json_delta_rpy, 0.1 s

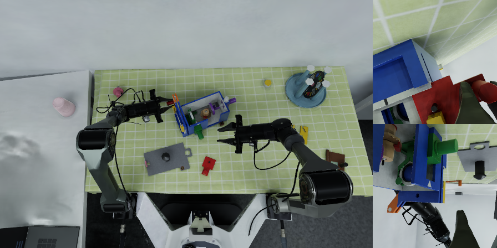R 243 -85 151, 8 87 -49, -100 6 -5, 33. L 418 124 77, 39 -80 -46, 90 23 37, 21. Camera -4 -1 999, 33 5 -94, 0 -100 -6

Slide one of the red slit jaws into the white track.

{"left": {"position": {"x": -0.3, "y": -0.1, "z": 0.2}, "rotation": {"roll": 0.0, "pitch": 0.1, "yaw": -0.1}}}
